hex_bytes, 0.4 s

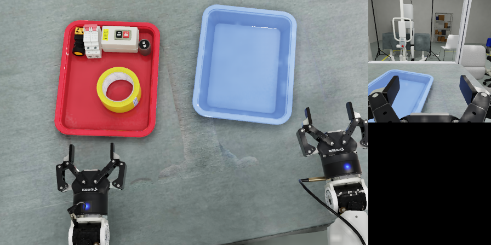R 313 956 302, -13 0 99, 99 -4 13, 88. L -206 1004 226, -3 3 100, -100 4 -3, 88. Camera 1159, 0 96 26, 100 0 0

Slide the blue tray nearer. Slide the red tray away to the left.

75A6C48469A36D76517A98A57CD891A0D9F3AC8868
